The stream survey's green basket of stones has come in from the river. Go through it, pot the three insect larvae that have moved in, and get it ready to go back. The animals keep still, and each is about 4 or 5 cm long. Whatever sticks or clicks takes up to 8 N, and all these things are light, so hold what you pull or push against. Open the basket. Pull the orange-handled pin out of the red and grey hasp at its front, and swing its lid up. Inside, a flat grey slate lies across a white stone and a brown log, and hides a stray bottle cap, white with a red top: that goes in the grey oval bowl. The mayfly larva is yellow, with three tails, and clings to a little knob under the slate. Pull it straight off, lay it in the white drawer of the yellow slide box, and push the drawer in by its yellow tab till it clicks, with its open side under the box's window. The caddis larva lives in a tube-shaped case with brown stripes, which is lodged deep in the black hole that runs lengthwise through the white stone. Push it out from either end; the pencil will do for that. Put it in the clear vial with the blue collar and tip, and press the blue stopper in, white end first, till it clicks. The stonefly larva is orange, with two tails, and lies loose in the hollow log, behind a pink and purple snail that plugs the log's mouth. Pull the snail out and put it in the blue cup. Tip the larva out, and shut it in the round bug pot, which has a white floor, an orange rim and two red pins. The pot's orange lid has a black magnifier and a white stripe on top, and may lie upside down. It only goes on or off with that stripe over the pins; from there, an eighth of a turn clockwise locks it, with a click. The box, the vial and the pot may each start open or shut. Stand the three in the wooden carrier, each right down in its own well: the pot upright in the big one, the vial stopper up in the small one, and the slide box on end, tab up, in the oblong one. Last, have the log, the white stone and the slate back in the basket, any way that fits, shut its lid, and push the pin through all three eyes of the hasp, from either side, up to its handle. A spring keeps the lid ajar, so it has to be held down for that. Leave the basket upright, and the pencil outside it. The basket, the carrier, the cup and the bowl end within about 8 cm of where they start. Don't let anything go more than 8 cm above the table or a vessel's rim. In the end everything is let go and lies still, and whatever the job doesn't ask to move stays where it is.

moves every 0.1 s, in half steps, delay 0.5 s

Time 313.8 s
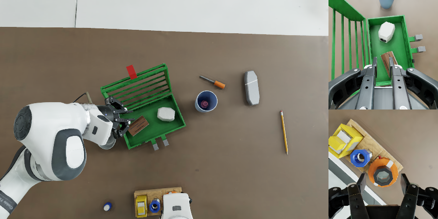C580 R510688200496600504567500574063e593581119 L476684274552584515527500404024e407583162

R409496468495470515500
R420502475495476515500
R412512478495476515494
R406518479495474515494
R396520478498472515494
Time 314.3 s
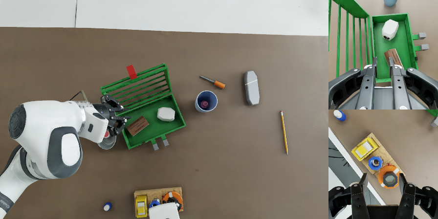C580 R501677198490599507556500583057e595581117 L474684276551584516529500404024e406583163

R415518479497476514500
R414522481498476513500
R414526484500474512500
R403530486503470512500
R422528486502476511500
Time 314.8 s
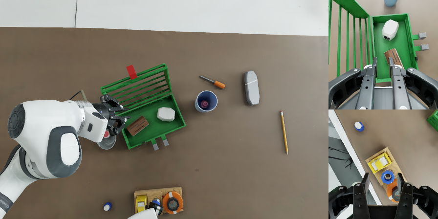C580 R488677196483598507543501590051e592580123 L474684276552584516529500404024e406583163

R426544486502476511500
R432560487503474510500
R436566487503474510500
R442582485503476510500
R450588486501480509500
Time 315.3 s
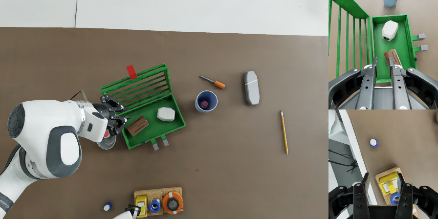C580 R473680193475597506531502595051e587580132 L474684276552584515529500404024e406583163

R460588487501484506500
R468582486500488504500
R479560485499494503500
R483550487
R487542489
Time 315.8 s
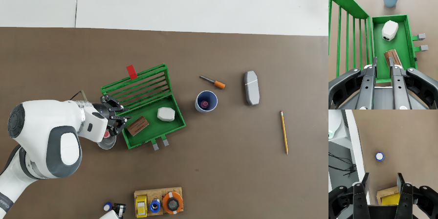C580 R462688192469595506519500598051e582581144 L474684276552584515529499404024e406583163

R488538491
R488536491
R488536491
R486536492
R486536492
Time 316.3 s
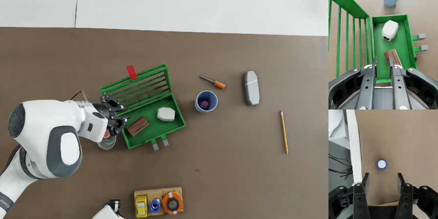C580 R458699192467594504512499599051e576584155 L474684276552584515529500404024e406583163

R486536492
R488532491
R489526490
R492520491
R494516490
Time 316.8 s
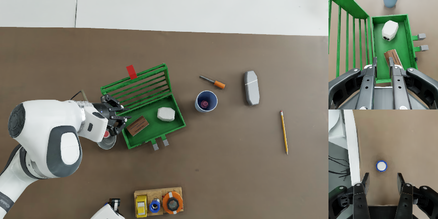C580 R456703192467594505512499599051e575585158 L474684276552584515529500404024e406583163

R497516490
R497516490
R497516490
R497516490
R497516490
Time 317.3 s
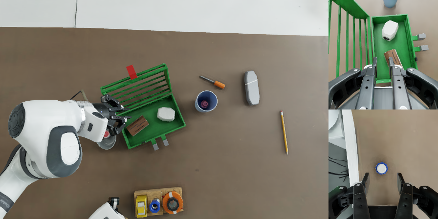C580 R455706192466594505512499599051e573587160 L474684276552584515529500404024e406583163

R497516490
R497514490
R499512494
R501506497
hold
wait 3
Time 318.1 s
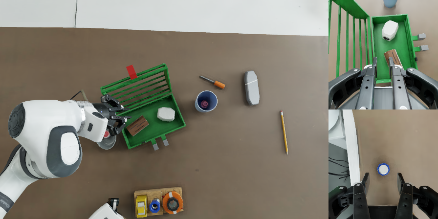C580 R455707191466594504512500599051e572587160 L474684276552584515529500404024e406583163

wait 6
R497512502
R493526504
R489538502
R485544498
R481544495
R484532496
R482524497
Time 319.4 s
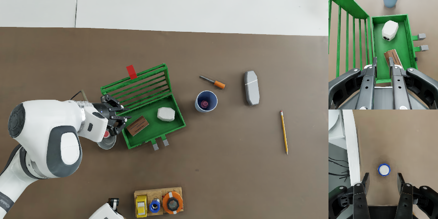C580 R455708191467594505512500599051e571588161 L474684276552584515529500404024e406583163

R483520499
R481522500
R483524499
R483526499
R483522499
